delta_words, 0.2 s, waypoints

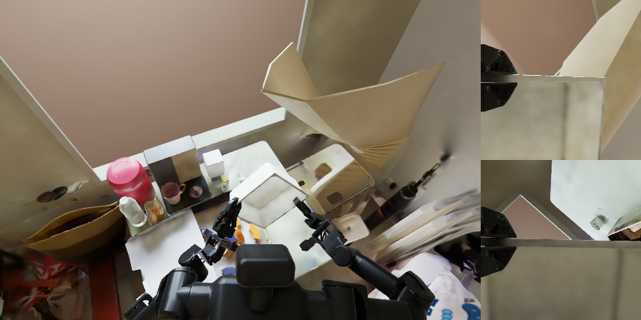R 272 1212 587, -44 25 86, -67 -73 -13, 10. L -12 1129 547, 42 -30 86, 71 70 -11, 10. Camera 1516, 0 83 56, 100 0 0

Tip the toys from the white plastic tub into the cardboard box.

R right 10 up 4 near 5 tipnear 4 tipright 1 close 10 L right 12 down 1 away 6 tipnear 4 cw 1 tipright 1 close 10
